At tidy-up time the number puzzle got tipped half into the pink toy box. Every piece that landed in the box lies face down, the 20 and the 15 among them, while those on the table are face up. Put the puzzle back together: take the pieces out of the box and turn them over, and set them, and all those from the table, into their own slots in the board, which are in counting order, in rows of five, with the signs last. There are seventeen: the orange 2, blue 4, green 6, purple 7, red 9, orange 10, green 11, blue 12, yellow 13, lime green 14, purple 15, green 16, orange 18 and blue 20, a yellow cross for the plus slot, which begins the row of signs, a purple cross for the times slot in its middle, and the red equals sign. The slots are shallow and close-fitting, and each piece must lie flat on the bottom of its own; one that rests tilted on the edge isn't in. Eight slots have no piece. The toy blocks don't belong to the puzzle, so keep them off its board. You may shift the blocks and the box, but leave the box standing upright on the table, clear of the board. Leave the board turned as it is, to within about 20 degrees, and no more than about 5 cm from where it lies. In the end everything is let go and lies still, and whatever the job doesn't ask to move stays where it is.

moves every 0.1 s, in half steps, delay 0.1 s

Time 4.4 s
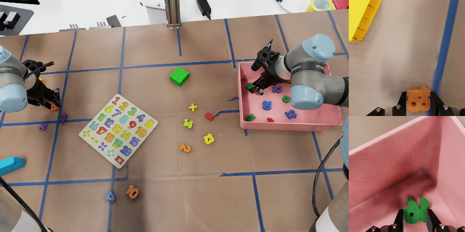C566 R564703367471594518554500584031 L361703353500600500598500521033

R500498498500500500469 L502498500500500500467
R500498498500500500469 L502498500500500500467
R500486498 L502492500
R500474498 L502486500
R498438498498500502490 L508472496
R494406496496500504490 L514458492500496500490
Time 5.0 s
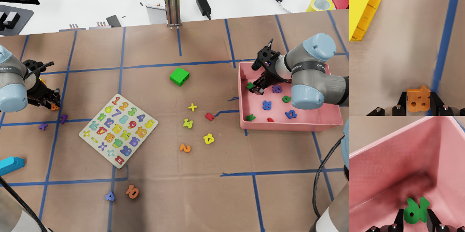C566 R564701366471594518554500584031 L362703353500600500598500521033

R478364490488500512490 L534450480500488500490
R462334482480500522490 L556448469500482500490
R438324465466502534490 L583456451500472500490
R417322453455502545490 L603464441500466500490
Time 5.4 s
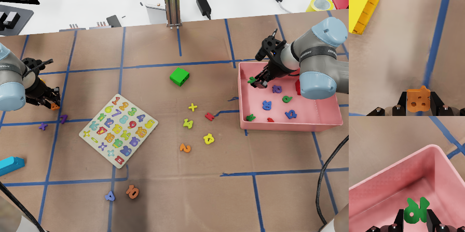C566 R562687365467593514554507584031 L365698351500600499597500525033

R397338441443504557490 L617472431502460500490
R383352431435504565490 L627478427502458500490
R371372425427504569490 L631484425502456500490
R365388422421502573490 L633490424502456500490
